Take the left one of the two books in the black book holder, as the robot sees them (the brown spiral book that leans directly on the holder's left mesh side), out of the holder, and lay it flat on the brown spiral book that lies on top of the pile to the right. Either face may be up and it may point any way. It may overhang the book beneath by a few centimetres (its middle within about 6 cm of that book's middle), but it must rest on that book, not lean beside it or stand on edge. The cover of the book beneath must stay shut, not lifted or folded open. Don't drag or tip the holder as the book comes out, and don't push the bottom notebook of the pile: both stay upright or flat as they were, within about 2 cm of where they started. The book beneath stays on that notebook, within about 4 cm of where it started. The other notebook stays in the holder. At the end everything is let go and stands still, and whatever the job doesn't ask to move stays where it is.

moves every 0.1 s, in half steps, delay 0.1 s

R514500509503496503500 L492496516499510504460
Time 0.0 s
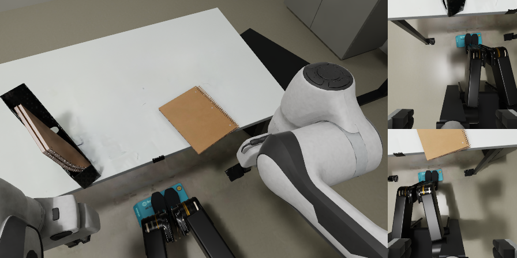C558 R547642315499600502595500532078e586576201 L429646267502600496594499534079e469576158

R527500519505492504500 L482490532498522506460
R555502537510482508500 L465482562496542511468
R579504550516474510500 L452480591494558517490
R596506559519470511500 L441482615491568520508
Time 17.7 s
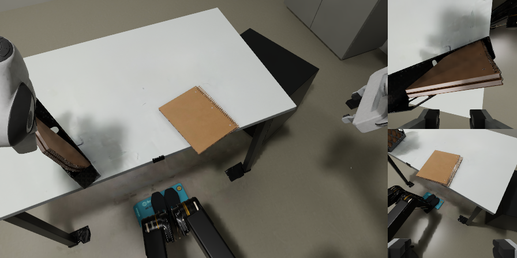C558 R605643354458587527554500584078e602574225 L392634337464592514536528411029e447572217

L486502510501502509500
L486502510501502509500
L490502511502502507500
L492504510
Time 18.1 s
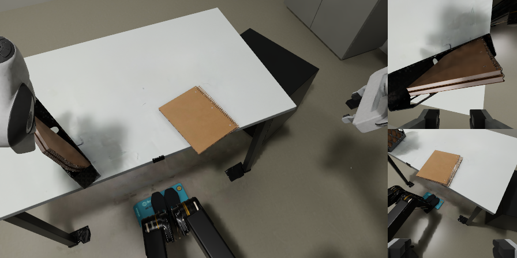C558 R605643354458587527554500584078e602574225 L391634337462591515535529411029e447572217

L495506509
L497508508
L498506506
L499502504
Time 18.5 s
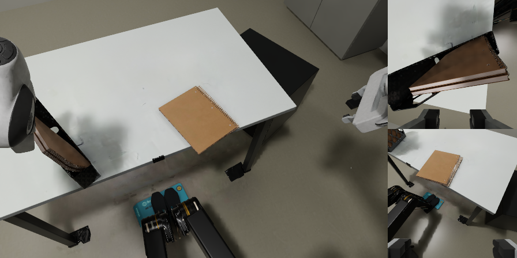C558 R605643354458587527554500584078e602574225 L390635338461591515533529410029e447572217

hold
L499496502
L500496500
L502496501
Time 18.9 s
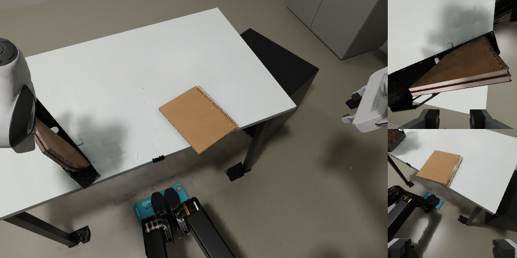C558 R605643354458587527554500584078e602574225 L390635339461591515534530411029e447572218

hold
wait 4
L496518511
L492534527
L489552536
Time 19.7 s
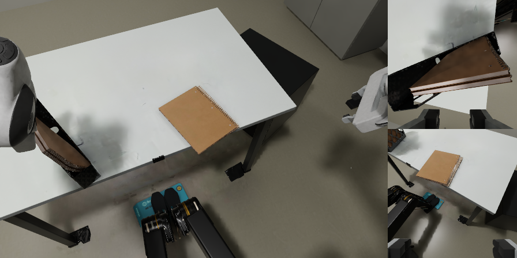C558 R605643354458587527554500584078e602574225 L390635339461591515534530411029e447573219

L489562543
L489560536
L490552526
L494530517
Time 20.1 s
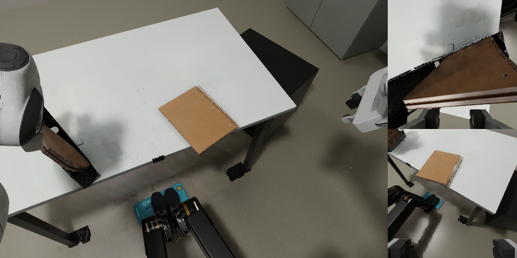C558 R605643354458587527554500584078e602574225 L389644343461591514534529411029e445575224

L495512509
L496498505
L495494502
L495494502
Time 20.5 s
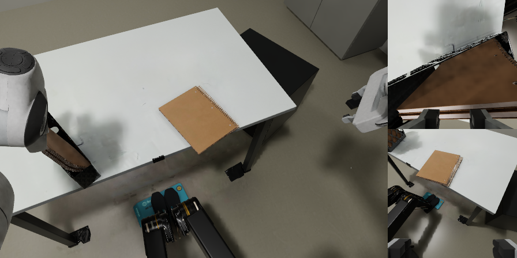C558 R605643354458587527554500584078e602574225 L389647345461591514535529411029e444576226

L496496500
hold
hold
hold
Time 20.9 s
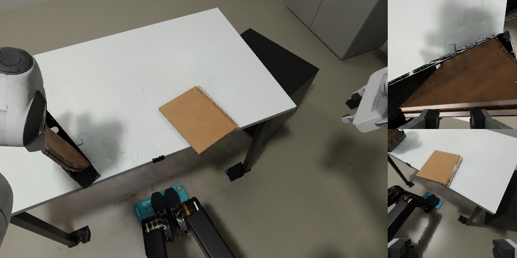C558 R605643354458587527554500584078e602574225 L388646345461591515534530411029e444576226

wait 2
L503506499
L504512500
L504518500
L504524500
L508528495
L510528491
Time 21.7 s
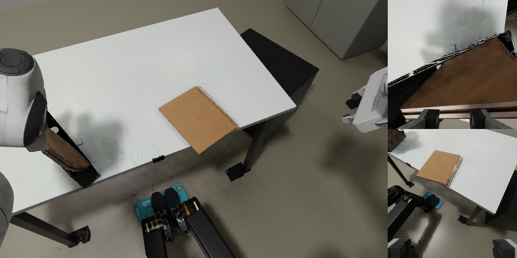C558 R605643354458587527554500584078e602574225 L388647346461591515534530411029e444576226

L510522491
L510514491
L507512492
L507512492
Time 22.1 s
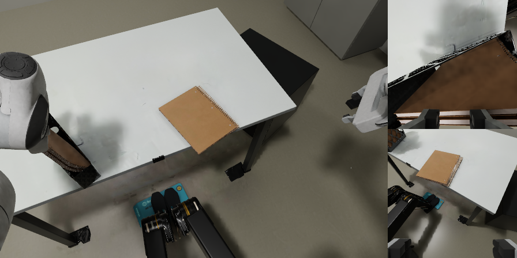C558 R605643354458587527554500584078e602574225 L389649345460591515534530411029e444576227

L507512492
L509512493
L507512492
L507512492
L513514494501498498500
L518516498501496498500
L525516503503490497500
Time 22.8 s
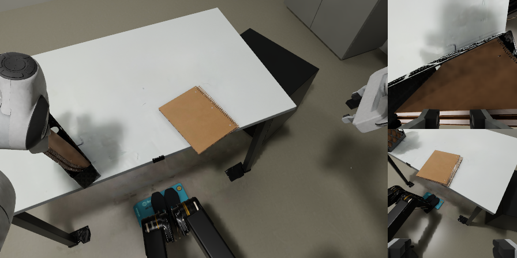C558 R605643354458587527554500584078e602574225 L389649346460590516534531411029e444576227

L532516505507486494500
L532516505510476491500
L529516502513468488500
L521516495519456483500
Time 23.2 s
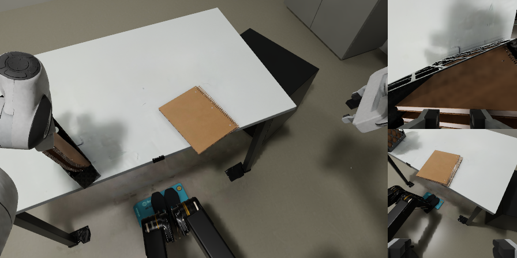C558 R605643354458587527554500584078e602574225 L390648347460590518541535416029e444576227

L513516488522448480500
L509518482526438475500
L505518474530432471500
L505518470533426467500
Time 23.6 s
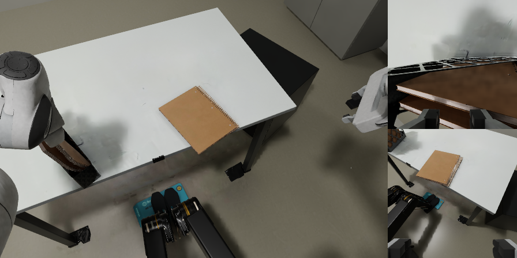C558 R605643354458587527554500584078e602574225 L391648347460590519560541432029e445576226

L504520467536424466500
L504522465537422464500
L505522463535420462500
L507526462536420460500
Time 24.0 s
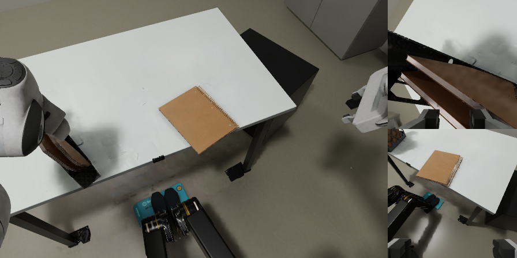C558 R605643354458587527554500584078e602574225 L389648344465591523588540474029e445575224

L510528461534420459500
L514530461532422459500
L514532461528424457500
L518534462524428458500
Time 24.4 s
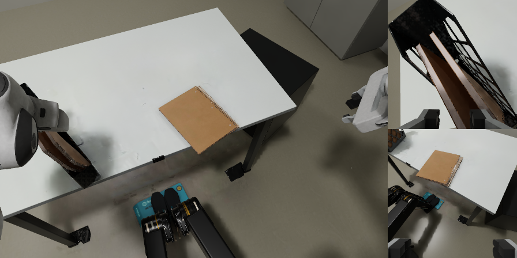C558 R605643354458587527554500584078e602574225 L388649341471592528595524519029e445574220

L522536463522430457500
L520540475518438462500
L516538491515446465500
L509522503512462473500
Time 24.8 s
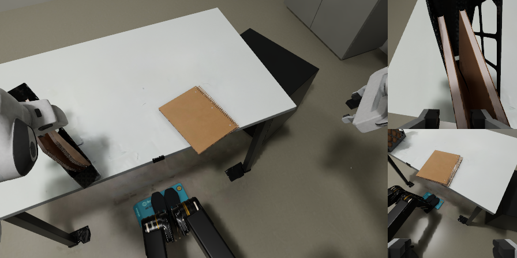C558 R605643354458587527554500584078e602574225 L389654337478593529585504552029e445573219

L503512514510474478500
L501506515507486486500
L499504515505492491500
L500502513502496494500
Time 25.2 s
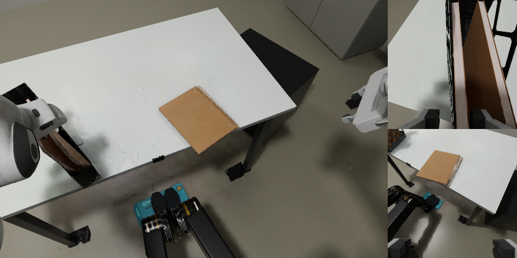C558 R605643354458587527554500584078e602574225 L390656337482594530577495563029e445573219

L500500513502496494500
L500500513502498494500
L500500513
L500498513
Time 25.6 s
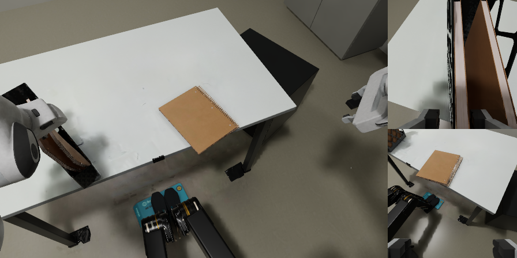C558 R605643354458587527554500584078e602574225 L390657337482594531576493564029e445573219

L498498512
L498498510
L500498506
hold
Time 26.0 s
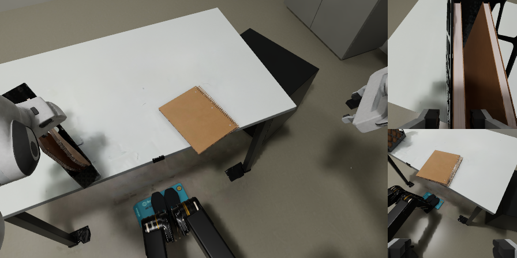C558 R605643354458587527554500584078e602574225 L390657338483594531575491565029e445574220

hold
hold
L501500496
L501500496
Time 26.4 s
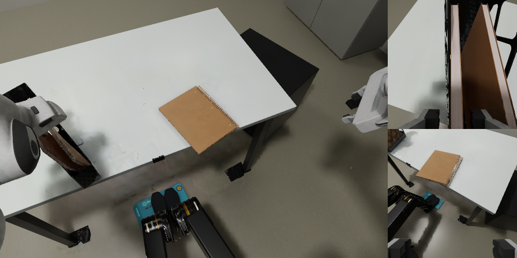C558 R605643354458587527554500584078e602574225 L389657339483593532576492564029e444574221

L501500496
L501498496
hold
hold
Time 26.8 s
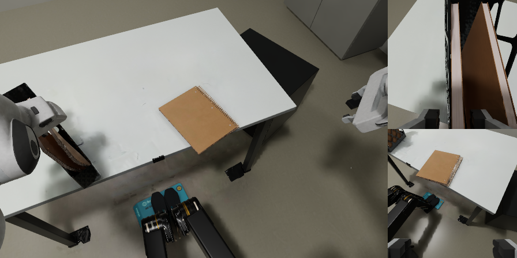C558 R605643354458587527554500584078e602574225 L389657339484594531576492564029e444574221

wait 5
L501480498
L501462498
L503434497493516506500
L503414497490530511500
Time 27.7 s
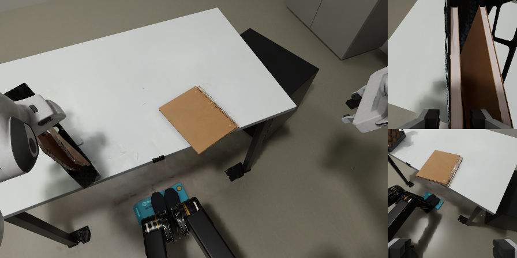C558 R605643354458587527554500584078e602574225 L389655339484594531577492564029e445574220

L504418495483546517500
L500432494479556522500
L498456495477564528500
L497472497474566529500
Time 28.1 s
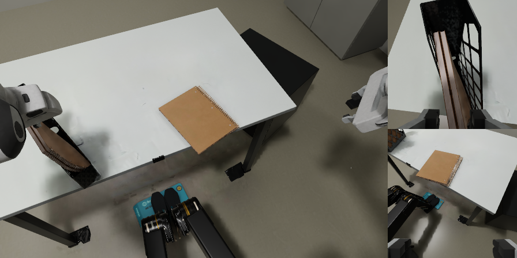C558 R605643354458587527554500584078e602574225 L390643339485595527590501544029e446572218

L496482499474568529500
L498486499474568529500
L496486500474568531500
L493488502474566531500
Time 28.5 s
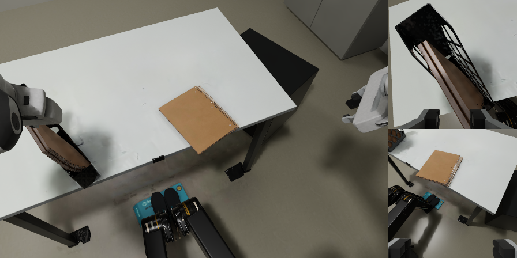C558 R605643354458587527554500584078e602574225 L391639338483596522598516509029e446572218

L492490504474566531500
L492492505474568531500
L492494505474568531500
L492494505474568531500
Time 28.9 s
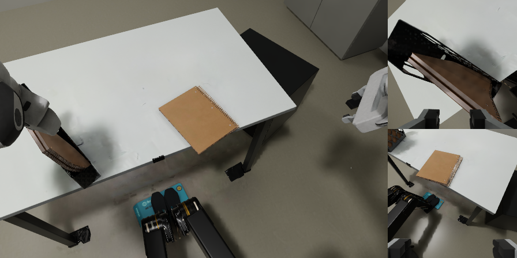C558 R605643354458587527554500584078e602574225 L391637338477596518592527472029e446572218

L491496507474566531500
L491494507474568531500
L491494507474568531500
L492494505474568531500
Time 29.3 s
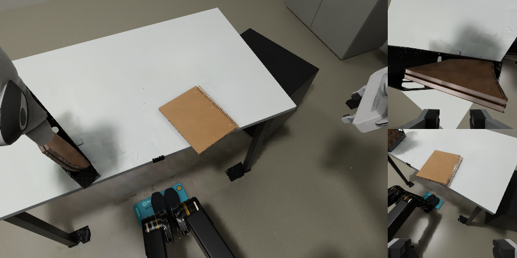C558 R605643354458587527554500584078e602574225 L391636338471595515572532439029e447572218

L492496505476560530500
L492496504480552527500
L494496504485540522500
L494498504489532519500
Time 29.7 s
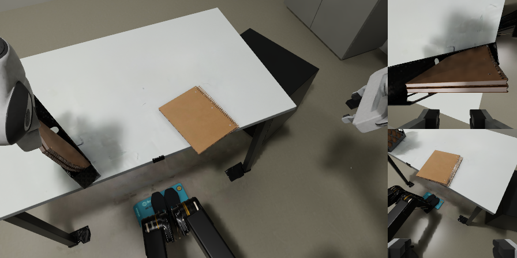C558 R605643354458587527554500584078e602574225 L391635338466593515546530417029e447572218

L495498502494520515500
L495500502498512512500
L493500502501506509500
L493500502501504509500
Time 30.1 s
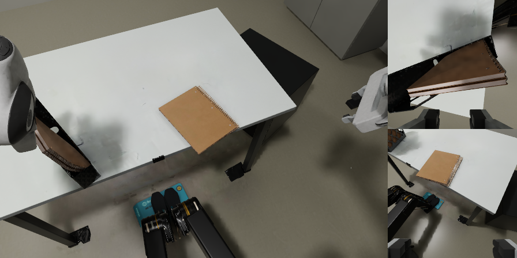C558 R605643354458587527554500584078e602574225 L391635338464592514537528411029e447572218

L493500502502502507500
L493500502502502507500
L495500502502502507500
L497502501
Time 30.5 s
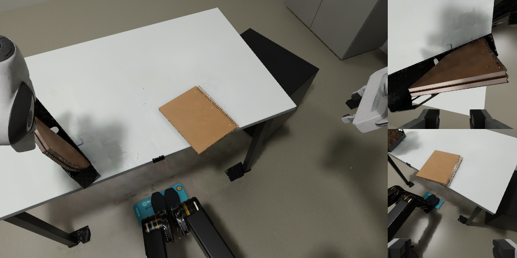C558 R605643354458587527554500584078e602574225 L391634339462591515535529411029e447572218

L498504499
L499506497
L500506496
L500504496
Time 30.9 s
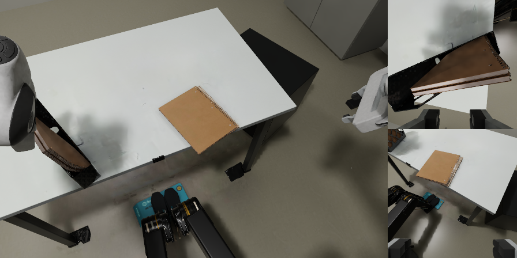C558 R605643354458587527554500584078e602574225 L390634339461591515533530410029e447572218

hold
hold
hold
hold
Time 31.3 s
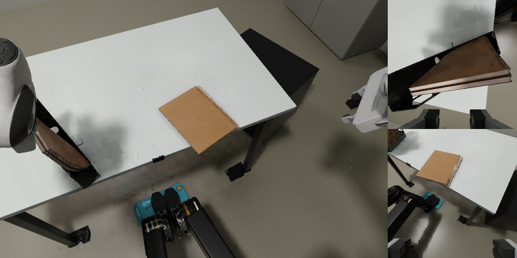C558 R605643354458587527554500584078e602574225 L390635339461591515534530411029e447572218

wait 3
L495514513
L492530527
L488550538
L485568546
L484572543
